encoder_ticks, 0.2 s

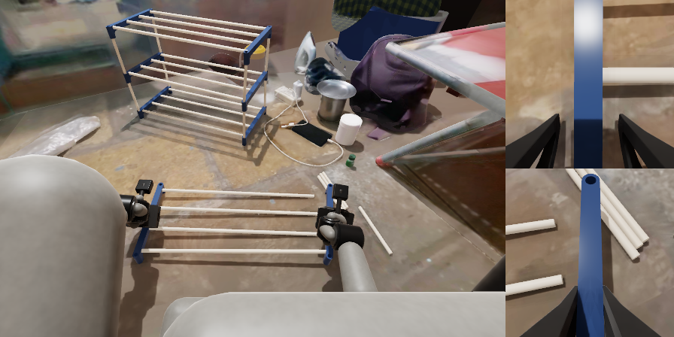R joints 22 -6 3 -98 -5 31 7, 526 -199 55, 72 -16 -67, -22 -98 -1, 19. L joints -10 29 -7 -63 21 37 -11, 523 395 33, 45 4 -89, -2 -100 -5, 49. Torso joints 11. Base. Camera 65 60 747, 69 -1 -72, 0 -100 1
2295,1982,2078,928,1992,2396,2129,19,1931,2383,1970,1336,2282,2465,1924,49,11,0,0,2048

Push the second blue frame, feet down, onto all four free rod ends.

2295,1982,2078,928,1992,2396,2129,0,1931,2383,1970,1336,2282,2465,1924,9,11,0,0,2048
